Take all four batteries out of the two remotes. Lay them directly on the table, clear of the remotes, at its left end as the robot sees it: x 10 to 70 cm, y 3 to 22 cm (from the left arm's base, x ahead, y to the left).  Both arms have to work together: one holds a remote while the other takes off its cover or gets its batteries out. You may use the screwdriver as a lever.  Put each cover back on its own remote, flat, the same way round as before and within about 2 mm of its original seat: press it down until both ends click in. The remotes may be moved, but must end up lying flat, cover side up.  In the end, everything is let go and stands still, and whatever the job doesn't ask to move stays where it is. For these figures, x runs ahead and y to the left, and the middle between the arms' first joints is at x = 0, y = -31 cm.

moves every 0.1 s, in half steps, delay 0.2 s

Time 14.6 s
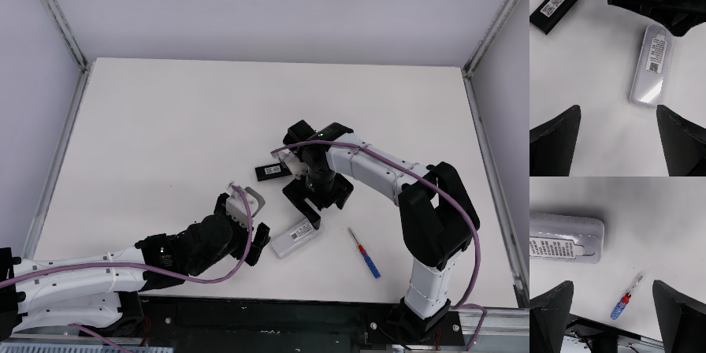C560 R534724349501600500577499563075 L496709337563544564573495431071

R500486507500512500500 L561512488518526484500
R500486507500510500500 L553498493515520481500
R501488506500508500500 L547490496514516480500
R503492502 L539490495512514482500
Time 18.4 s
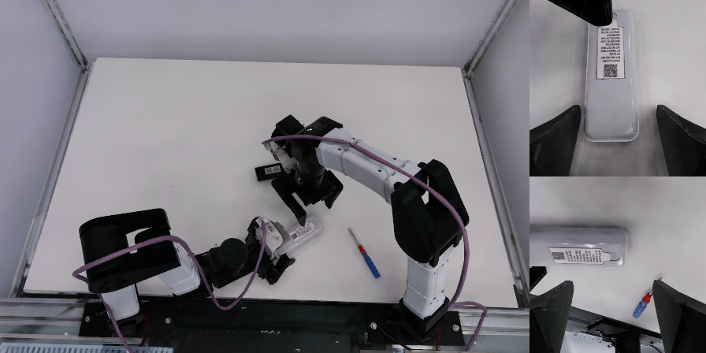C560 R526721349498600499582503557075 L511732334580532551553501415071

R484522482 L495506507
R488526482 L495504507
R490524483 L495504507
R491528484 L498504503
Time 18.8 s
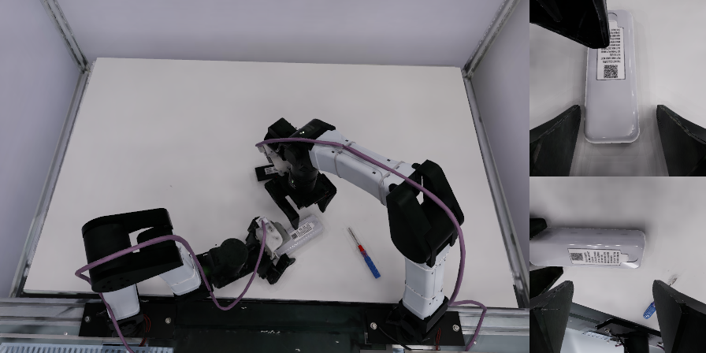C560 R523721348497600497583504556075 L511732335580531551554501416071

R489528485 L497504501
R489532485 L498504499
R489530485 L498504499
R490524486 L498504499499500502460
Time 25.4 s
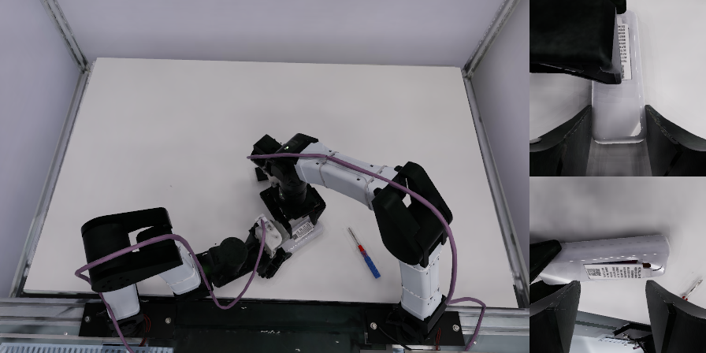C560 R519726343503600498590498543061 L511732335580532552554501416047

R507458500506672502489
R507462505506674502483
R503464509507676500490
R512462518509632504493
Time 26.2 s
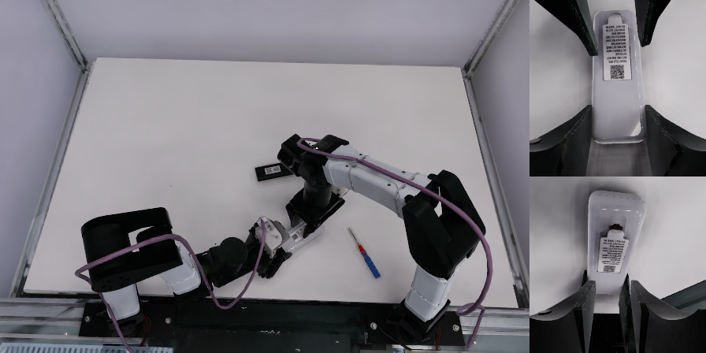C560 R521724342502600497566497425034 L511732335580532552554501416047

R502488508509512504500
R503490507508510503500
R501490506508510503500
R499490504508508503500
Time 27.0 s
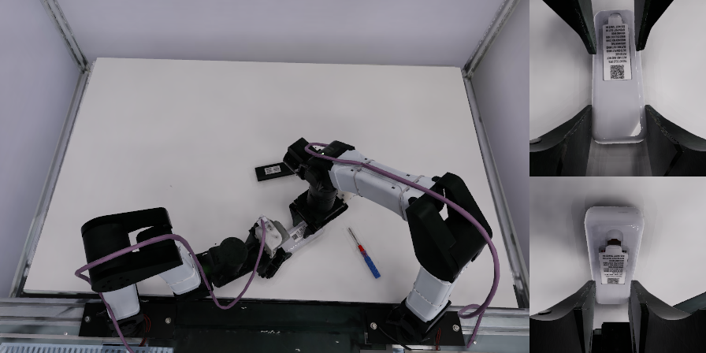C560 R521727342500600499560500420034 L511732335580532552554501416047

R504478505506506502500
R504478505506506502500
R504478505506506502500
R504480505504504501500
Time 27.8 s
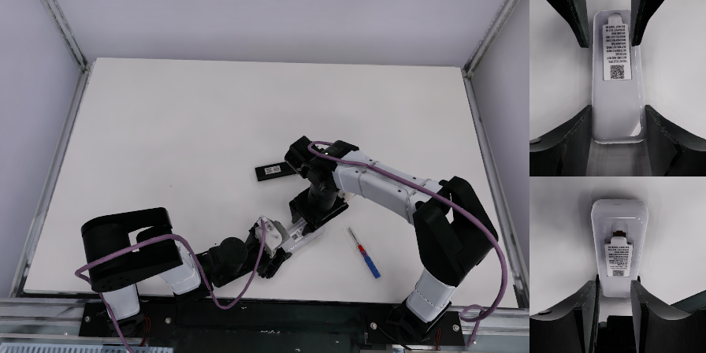C560 R520724343497600502558503418034 L511732335580532552554501416047

R502498504
R501498503
R498498503
hold
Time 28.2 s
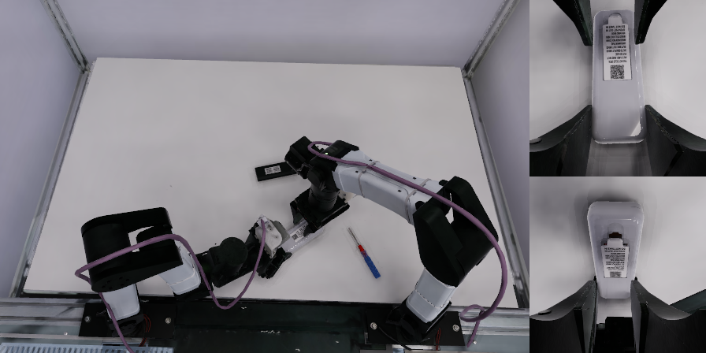C560 R521724343499600502558502418034 L511732335580532552554501416047

hold
hold
hold
hold
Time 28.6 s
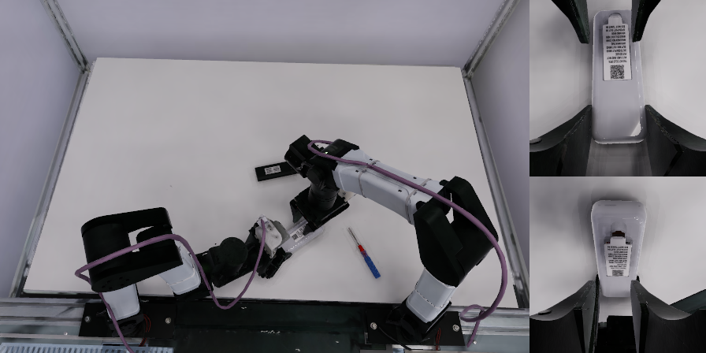C560 R521724343499600502558503418034 L511732335580532552554501416047

R498510499
R495516497
R492522497
R493526495
R493532493
R491536492
R493538488
R495534489
R497530491
R498524492
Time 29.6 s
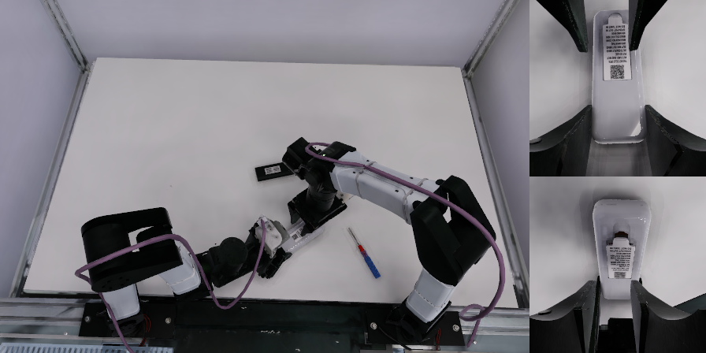C560 R520725343498600503558503418034 L511732335580532552554501416047

R500524493
R501524491
R501524491
R501522491
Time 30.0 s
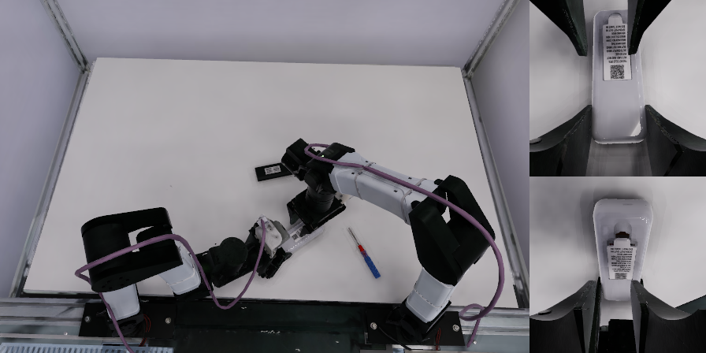C560 R519726343498600503558504418034 L511732335580532552554501416047

R501512496
hold
hold
hold
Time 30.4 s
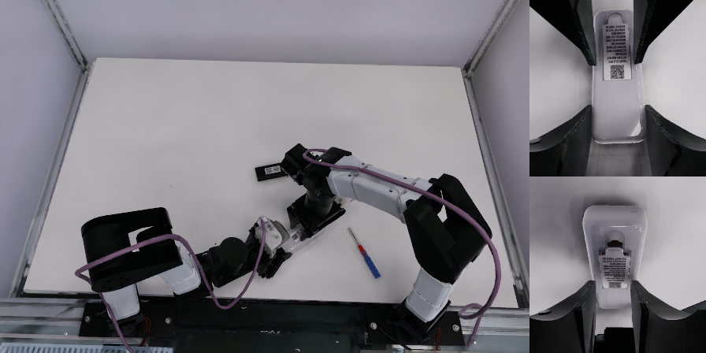C560 R520729342499600501558502418034 L511732335580532552554501416047

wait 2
R500504500
R501510498
R501514498
R503514499
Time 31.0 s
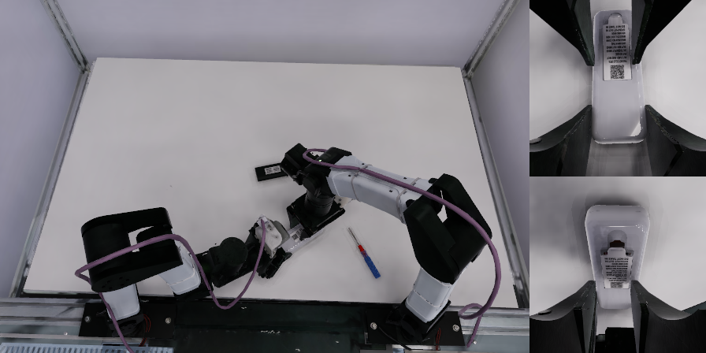C560 R519729342499600502558502418034 L511732335580532552554501416047

R503512499501502498500
R502508501
R502506501
R502506501
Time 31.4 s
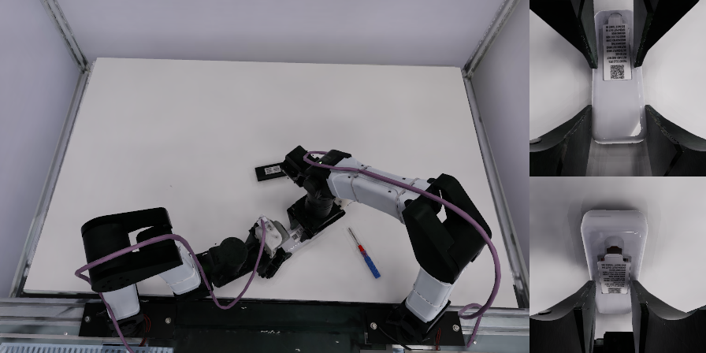C560 R520730342499600502558502418034 L511732335580532552554501416047

R502506501
R503506499501500498478
R502506501501500498478
R501504503500500500483
R501504503500500500489
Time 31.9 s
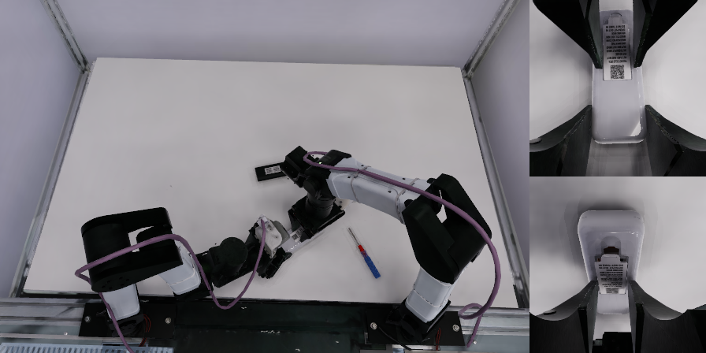C560 R520730341500600501557501418027 L511732335580532551554501416047

R501504503500500500489
R501504503500500500489
R501504503
R501504503
R501504503
R501504503
R501504503
R501504503
R501504503
R501504503
R501504503
R501504503
R501504503
R501504503
R501504503
R501492503
R501482503
R499470502
R500458500
R499448502
R498436503
R499428502
R500426500502500504490
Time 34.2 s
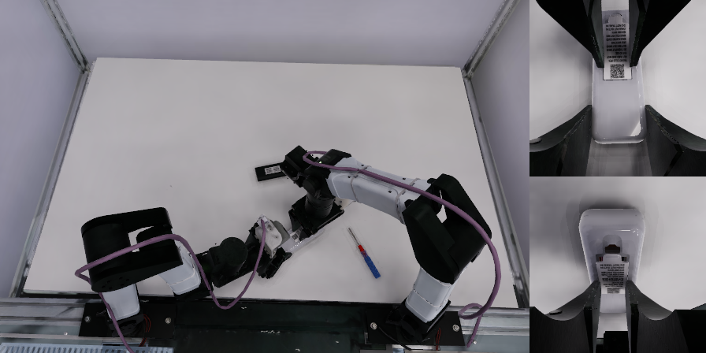C560 R520729341500600501557501418024 L511732335580532551554501416047

R507432500
R513436502
R538446519
R560456533
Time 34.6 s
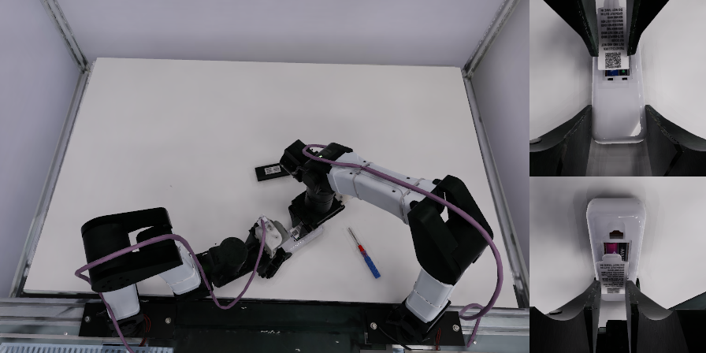C560 R520725342501600502557501418024 L511732335580532551554501416047

R569462540
R576466537502496504490
R577472533501492503490
R571474527499490504490
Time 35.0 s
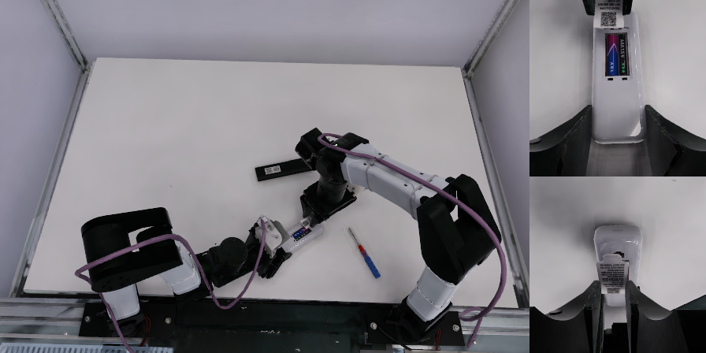C560 R527723348500600502554502416024 L511732335580532551554501416047

R576476530499490504490
R578480531499490504490
R568480527499490504490
R545480516499490504490 L505470503503498492490
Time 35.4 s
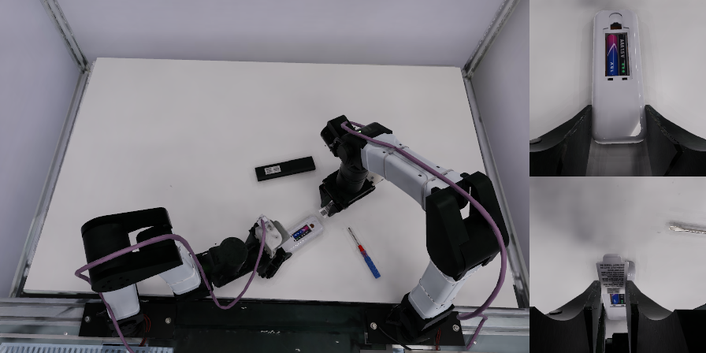C560 R539723354501600502554502416024 L511732335580532551554501416047

R518480505499488504490 L509440508507498483490
R501480498499490504490 L514410512511498476490
R498480499499492504490 L517408514512498472490
R498480499499494504490 L517388536520494467490
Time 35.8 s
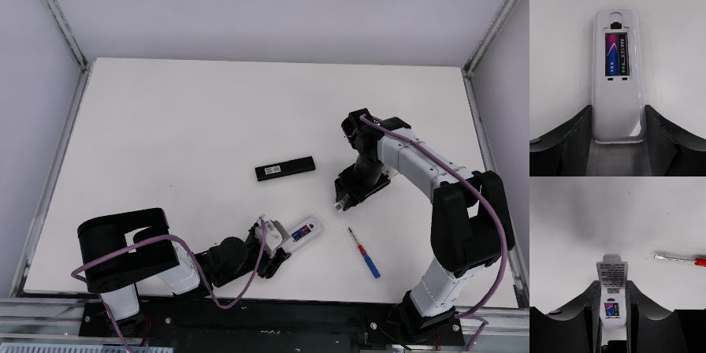C560 R546723357501600502555502416024 L510732335579533551554501416047

R498480499499496504490 L515370556528488463490
R497480501499496504490 L512354574535484463490
R496480502 L519358564533488462490
R496484502 L528370548530492463490
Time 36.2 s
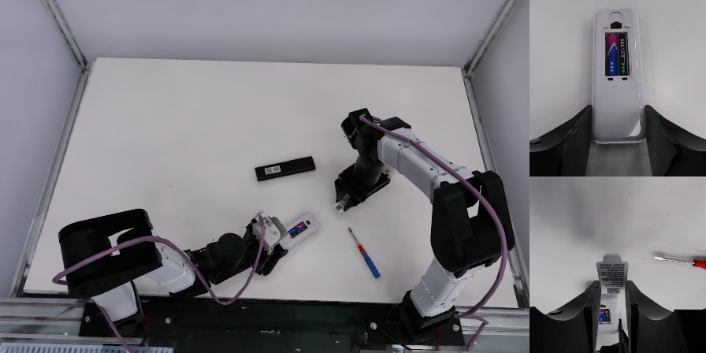C560 R546723357501600502557502418024 L508729337578533554556503417046

R498490499 L520378560533488469490
R501496496 L510378582537482474490
R501496498 L509378579535482473490
L506370587540480474490
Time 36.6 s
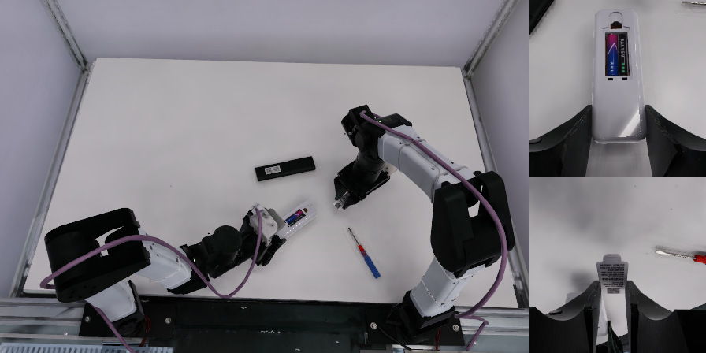C560 R545721357499600502558502419024 L507725342576530558559508419046

L501374588542480478490
L491374603544476482490
L496380587539480478490
L497382583540480481490
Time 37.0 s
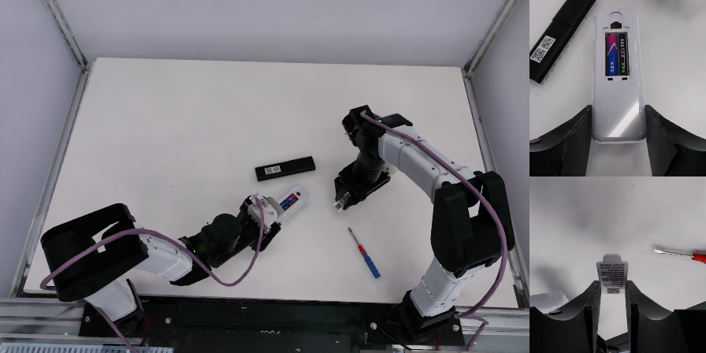C560 R546721357499600501558502418024 L504723351569529566564516425046

L492390582539480485490
L479390597542476492490
L472392605541474494490
L465398604540474498490
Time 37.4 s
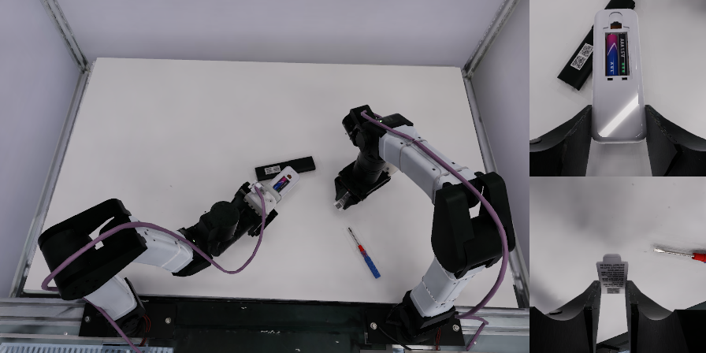C560 R546721357499600502558502418024 L499720361562528573569526432046

L461406599539474503490
L462410595538476502490
L457414594537474506490
L452414595536474508490
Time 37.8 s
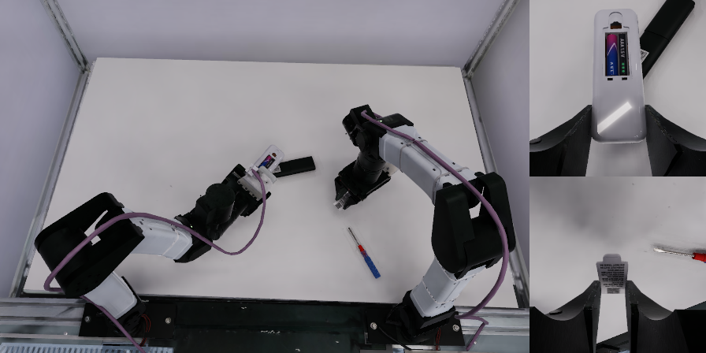C560 R546721357499600502558503418024 L491717372550527582573538443046

L454412592537476506490
L447412592536476508490
L444414590535476509490
L443414587534476511490
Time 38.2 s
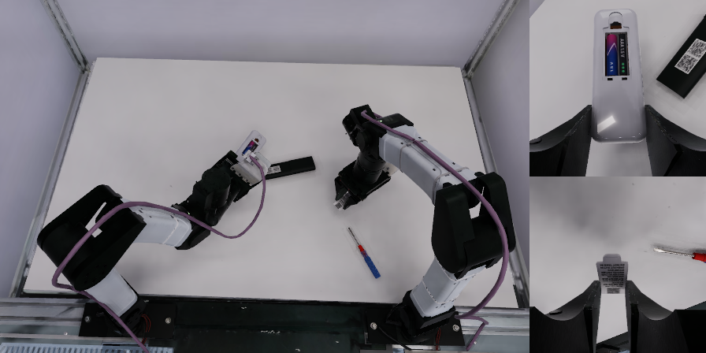C560 R546721357499600502558503418024 L482717382538529588572550452046

L440412585535476512490
L435414584534476514490
L435416581533476513490
L430414581531476514490
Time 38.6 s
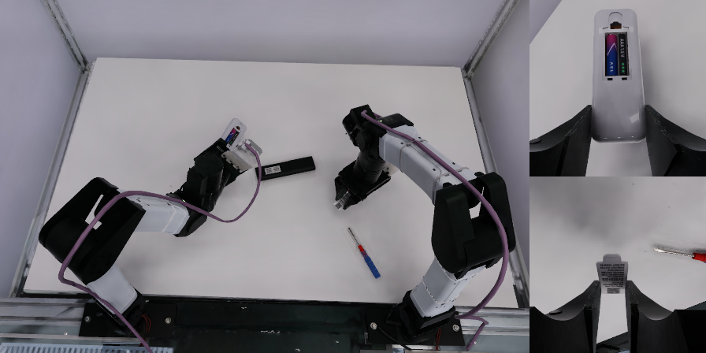C560 R546721357499600502558503418024 L472717391525531592569561461046

L427412579530476516490
L429410575532476517490
L424410572529476518490
L421410570528476519490
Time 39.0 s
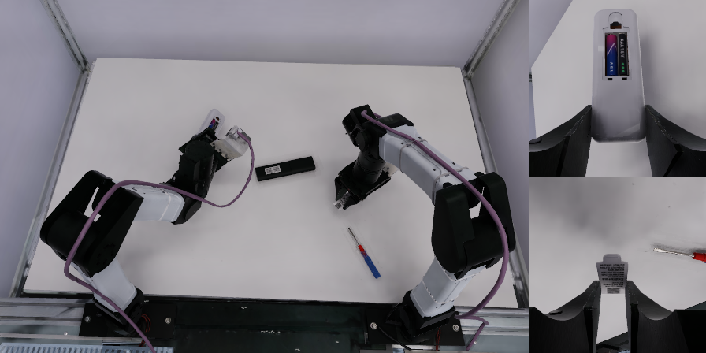C560 R546721357499600502558503418024 L460716398511533594563570468046

L420408567527476521490
L416406563527476521490
L414408562526476522490
L413410557523478523490
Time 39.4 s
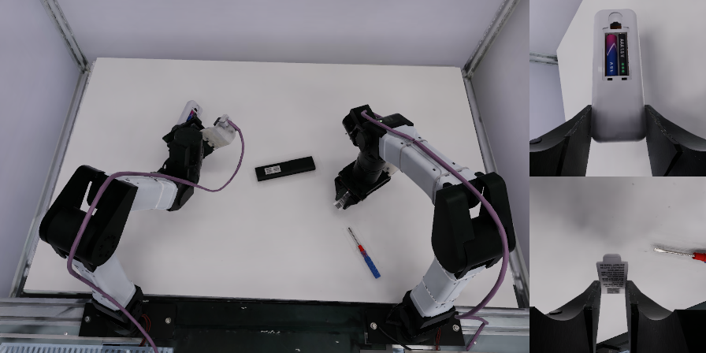C560 R546721357499600502558503418024 L447714404497535594556579473046

L410410554522476525490
L407410551522476525490
L408412549522478525490
L405412547519478525490
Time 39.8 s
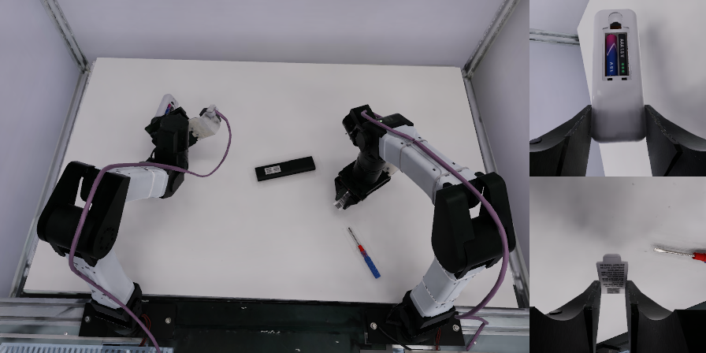C560 R546721357499600502558503418024 L434712409483537591546585474046

L402412544519478525490
L401410542518478527490
L402414537516478526490
L400420533515478527490
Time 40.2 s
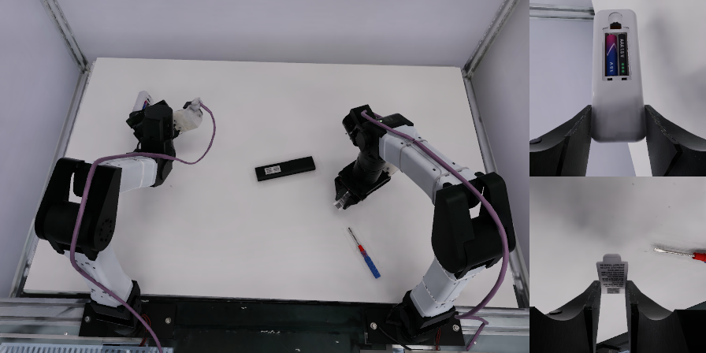C560 R546721357499600502558503418024 L420711411470539587537589473046

L404422531515478527490
L429424529520482521490
L440434527522486517490
L452438528523488516490
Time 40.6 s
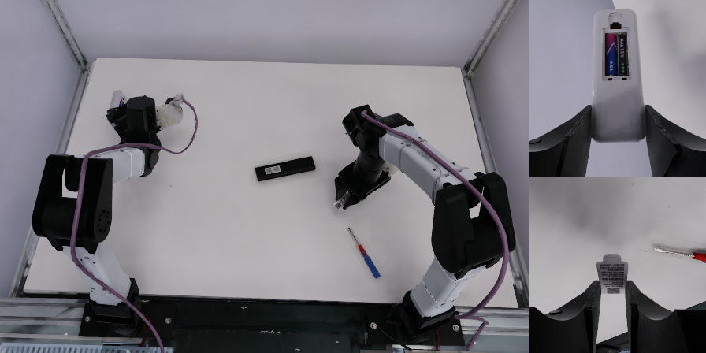C560 R546721357499600502558503418024 L405710412457541580528591469046

L452442528524488514490
L453440531527488514490
L457432531531490511490
L465426534535490509490
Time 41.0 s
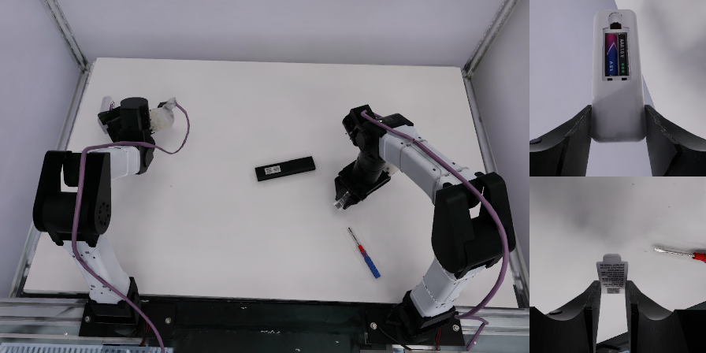C560 R546721357499600502558503418024 L399714411452544576523590463046

L468420536538492509490
L470420537538492509490
L470420537538492509490
L470422537538490509490
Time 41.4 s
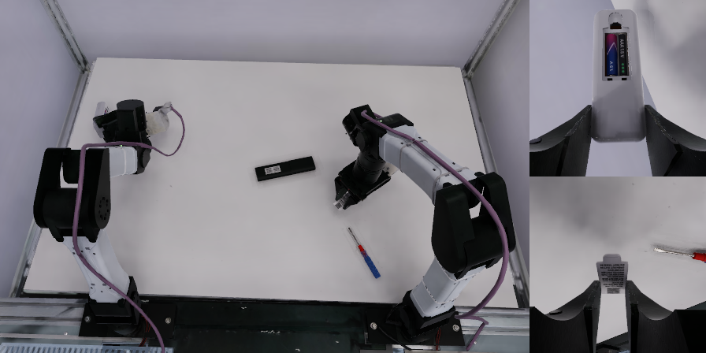C560 R546721357499600502558503418024 L396716410449545573521589460046

L474418538539492507490
L478414539540492508490
L483410539542494507490
L483410539543494505490
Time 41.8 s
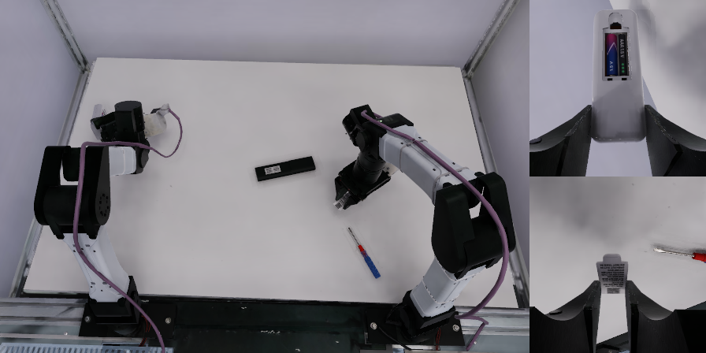C560 R546721357499600502558503418024 L394718410447546572520589458046

L486412539541494504490
L486412539541494504490
L487416537540494505490
L490428529535496505490
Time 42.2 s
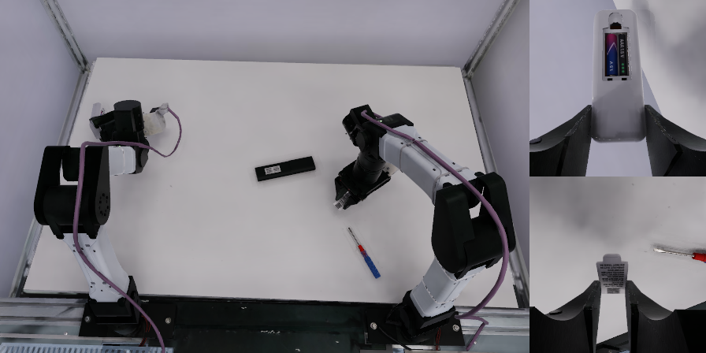C560 R546721357499600502558503418024 L393716411447544572519589460046

L495446521528498502490
L497462515522500500490
L501470513517500500490
L502474511514500500490
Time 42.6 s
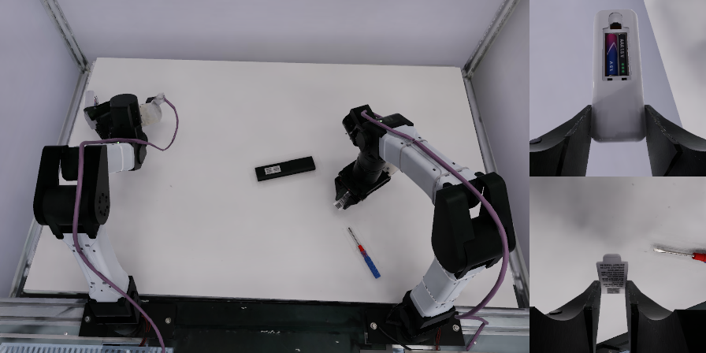C560 R546721357499600502558503418024 L391710413444536575518593469046

L503482507510502500490
L502488504506502499490
L503494502
hold
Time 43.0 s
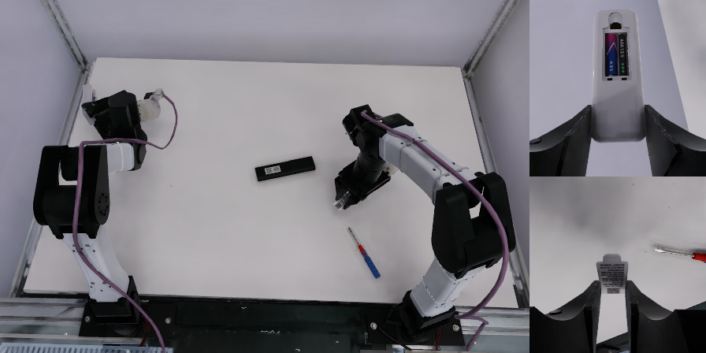C560 R546721357499600502558503418024 L391707415444531577518595475046

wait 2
L503528499491502503490
L503552499484504506490
L503554499484504506490
L504572498480504508490
L503578495477504509490
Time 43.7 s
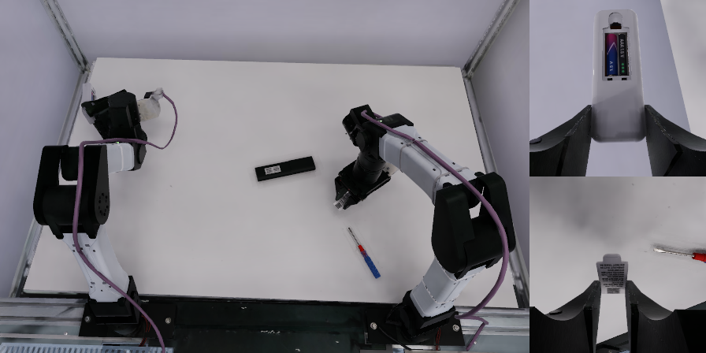C560 R546721357499600502558503418024 L391707415444531577517595474046

L503570495480504508490
L503568492479504513490
L504562491481506514490
L505554489482504512490
